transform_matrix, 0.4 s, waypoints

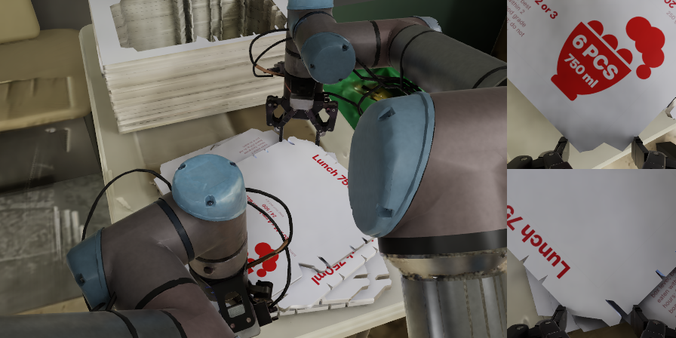R 754 -32 60, -4 0 -100, 11 99 -1, 71. L 348 94 61, 4 0 -100, -12 -99 0, 69. Camera -6 37 734, 71 2 -71, 3 -100 0
right matrix: -0.993 0.113 -0.042 0.754 0.113 0.994 -0.001 -0.032 0.042 -0.006 -0.999 0.060; gripper: 0.071
left matrix: 0.992 -0.118 0.043 0.348 -0.118 -0.993 -0.003 0.094 0.043 -0.002 -0.999 0.061; gripper: 0.069

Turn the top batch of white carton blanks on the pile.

right matrix: -0.974 0.223 -0.047 0.746 0.223 0.975 0.007 -0.057 0.047 -0.003 -0.999 0.061; gripper: 0.070
left matrix: 0.973 -0.228 0.048 0.365 -0.227 -0.974 -0.014 0.114 0.050 0.002 -0.999 0.065; gripper: 0.070
